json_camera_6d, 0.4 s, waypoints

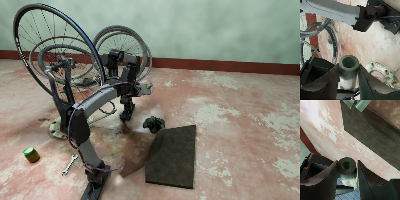R -181 -48 980, 8 98 -16, 14 15 98, 28. L -130 -52 972, 14 0 99, 8 100 -1, 26. Camera 817, 0 -84 -54
{"right": {"position": [-0.181, -0.048, 0.980], "rotation": [-0.987, 0.100, 0.123, 0.137, 0.149, 0.979], "gripper": 0.028}, "left": {"position": [-0.130, -0.052, 0.972], "rotation": [0.987, -0.078, -0.138, 0.078, 0.997, -0.006], "gripper": 0.026}}

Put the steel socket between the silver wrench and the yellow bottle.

{"right": {"position": [-0.181, -0.048, 0.980], "rotation": [-0.987, 0.100, 0.123, 0.137, 0.148, 0.979], "gripper": 0.058}, "left": {"position": [-0.130, -0.052, 0.972], "rotation": [0.988, -0.077, -0.136, 0.077, 0.997, -0.008], "gripper": 0.000}}
